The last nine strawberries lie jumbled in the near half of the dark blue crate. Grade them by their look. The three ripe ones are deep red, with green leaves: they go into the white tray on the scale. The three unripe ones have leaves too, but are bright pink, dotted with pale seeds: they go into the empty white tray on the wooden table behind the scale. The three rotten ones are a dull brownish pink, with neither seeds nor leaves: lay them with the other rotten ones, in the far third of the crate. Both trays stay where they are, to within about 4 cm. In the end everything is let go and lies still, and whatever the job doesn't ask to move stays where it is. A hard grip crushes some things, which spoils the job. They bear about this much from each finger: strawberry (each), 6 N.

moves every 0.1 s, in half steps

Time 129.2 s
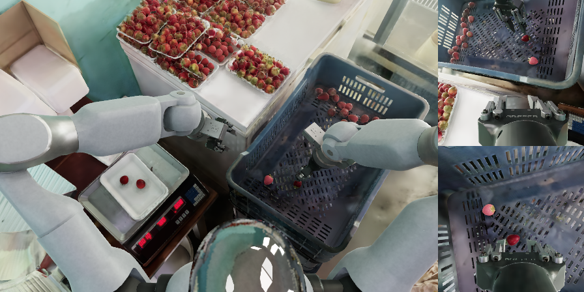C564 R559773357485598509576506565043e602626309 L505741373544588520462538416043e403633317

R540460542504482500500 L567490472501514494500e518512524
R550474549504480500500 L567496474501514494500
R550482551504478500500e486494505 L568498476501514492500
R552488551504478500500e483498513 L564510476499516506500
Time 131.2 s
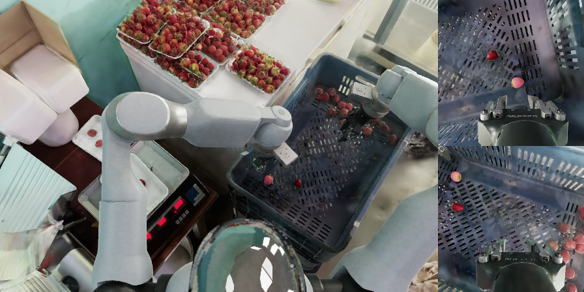C564 R592764387480598506532501595043e603633316 L531767362507600505422509438043e449649340

R504496504498494500500 L504512500
R503496506500492500500 L506512501500502502500
R503496508500494500500 L504512502500502504500
R502498504 L500510500e499528510
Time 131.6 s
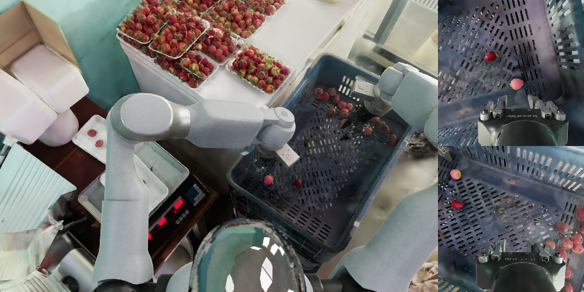C564 R593764389480598505530501595043e603634316 L532769362506600504421507439043e450651341

L500506504e491526509
R496498498
R494498497
R494498497
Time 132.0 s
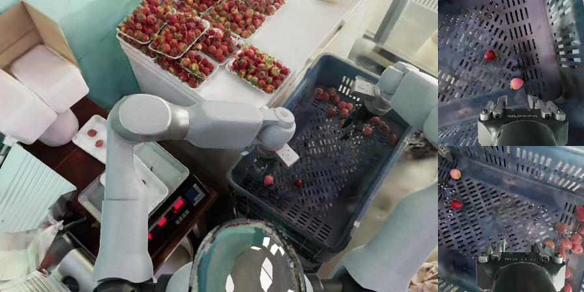C564 R593763389479598505529501596043e602634317 L532769362505600504421506439043e449655342

hold
hold
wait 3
L507522489498484498500
L514546479494468497500
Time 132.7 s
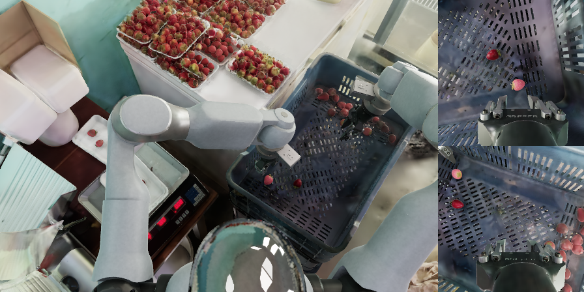C564 R593763389480598504529502596043e602634317 L533772361506600504427507432043e449657343

L508536481494480499500
L507530493498492500500
L506532501500492498500e499538508
L503532494e497536508
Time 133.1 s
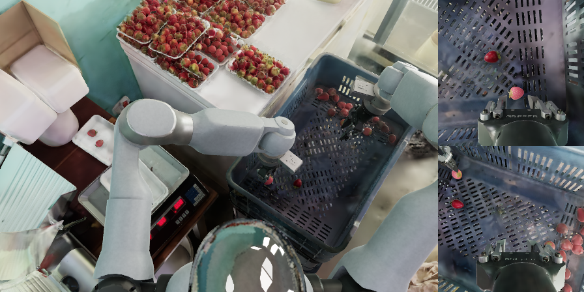C564 R593763389480598504529502596043e602634317 L534779359506600502432505427043e450664344

L502524498
L502522504
L500524502
L498520502
